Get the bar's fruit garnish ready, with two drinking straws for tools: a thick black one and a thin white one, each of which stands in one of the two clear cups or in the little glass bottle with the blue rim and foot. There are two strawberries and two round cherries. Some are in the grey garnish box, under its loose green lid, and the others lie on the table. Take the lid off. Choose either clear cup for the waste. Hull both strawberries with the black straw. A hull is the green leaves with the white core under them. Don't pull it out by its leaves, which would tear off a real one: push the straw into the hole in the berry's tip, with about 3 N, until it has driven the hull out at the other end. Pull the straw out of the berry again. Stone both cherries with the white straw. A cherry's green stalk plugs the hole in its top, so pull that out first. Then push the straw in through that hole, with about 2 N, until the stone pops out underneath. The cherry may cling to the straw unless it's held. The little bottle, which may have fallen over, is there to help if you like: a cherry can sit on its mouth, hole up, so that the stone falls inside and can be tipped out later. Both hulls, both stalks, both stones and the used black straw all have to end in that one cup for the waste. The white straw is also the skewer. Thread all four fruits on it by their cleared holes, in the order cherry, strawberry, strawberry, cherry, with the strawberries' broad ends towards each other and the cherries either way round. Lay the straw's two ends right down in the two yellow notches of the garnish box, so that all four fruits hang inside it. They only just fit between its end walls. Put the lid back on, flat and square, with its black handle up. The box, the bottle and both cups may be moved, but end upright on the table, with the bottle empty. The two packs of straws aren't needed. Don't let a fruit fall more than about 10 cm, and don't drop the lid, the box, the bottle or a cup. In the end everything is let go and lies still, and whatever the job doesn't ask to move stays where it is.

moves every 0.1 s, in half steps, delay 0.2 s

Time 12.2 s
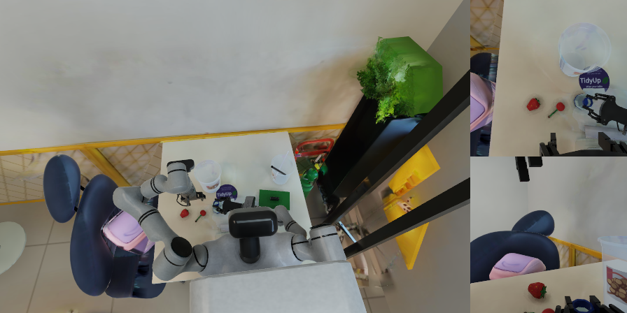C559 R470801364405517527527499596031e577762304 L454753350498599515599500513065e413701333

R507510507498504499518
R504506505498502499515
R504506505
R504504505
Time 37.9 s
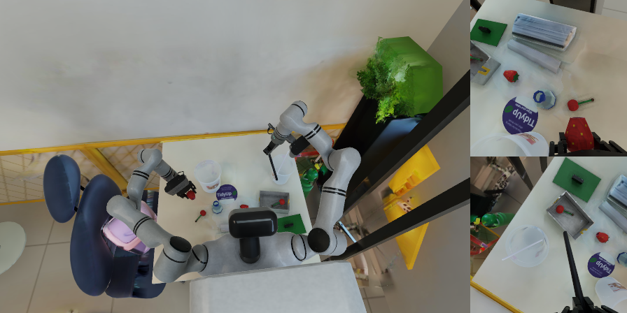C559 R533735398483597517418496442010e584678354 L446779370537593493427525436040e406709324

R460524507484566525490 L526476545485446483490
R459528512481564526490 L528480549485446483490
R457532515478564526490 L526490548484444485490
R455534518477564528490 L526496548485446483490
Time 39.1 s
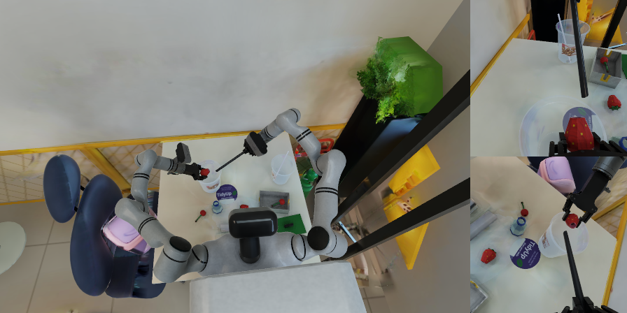C559 R508749409451586513451461578010e579693358 L461777394561577520530500405040e409718325

hold
hold
hold
hold
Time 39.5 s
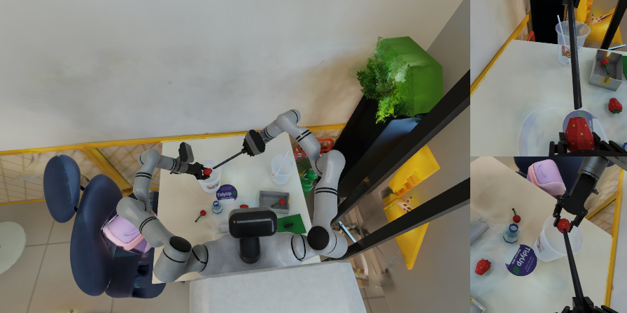C559 R507750409450586512453461579010e578694358 L462777394562576519530500405040e410718326

hold
L503496499
L506494499
L507494500
L509494501
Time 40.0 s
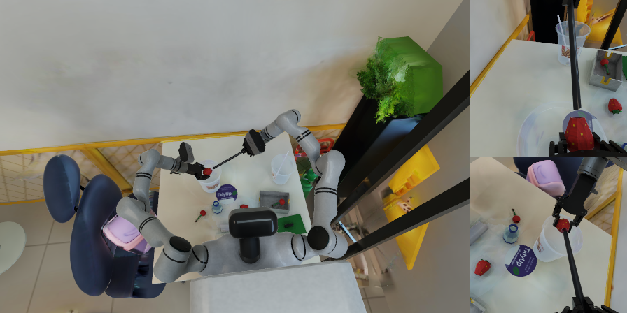C559 R507750409450586512453461579010e578694358 L463777394561577519530500405040e410718326

L509494504
L511494505
L512494503
L512494503
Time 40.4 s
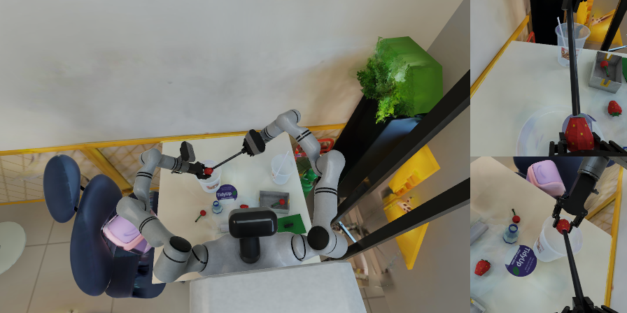C559 R507750409450586512453461579010e578694358 L464776395561577520530500405040e410717326

L512494503
L514494504
L512494503
L512494503
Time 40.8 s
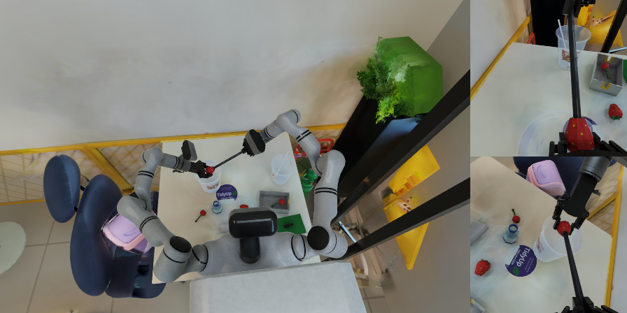C559 R507750409450586512453461579010e578694358 L466774395561577519530500405040e411717327

L517492504
L517490504
L515490503501500498490
L515492503
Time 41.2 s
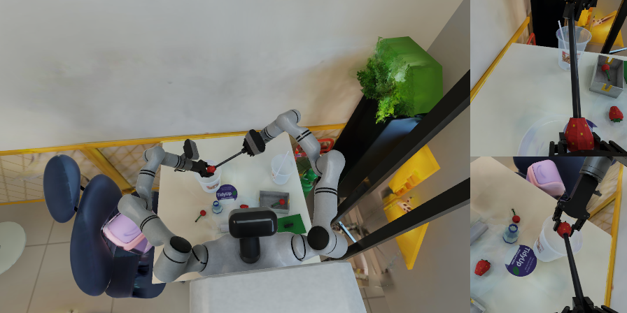C559 R508750409450586512453461579010e578694358 L468773396561577519530500405040e412716328

L512494503
L514494504
L515492503
L513492502499500497490
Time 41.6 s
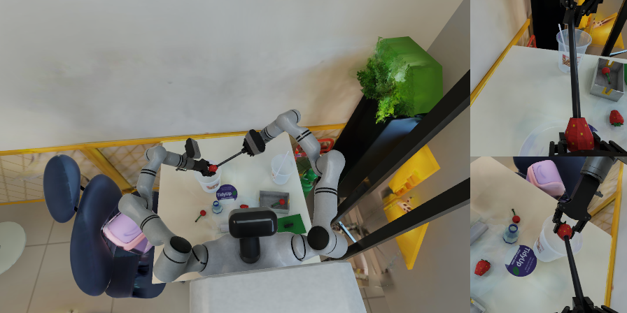C559 R507750409450586512453461579010e578694358 L470772397561577520531500405040e412716329

L514492504
L517492504
L515492503
L509496501
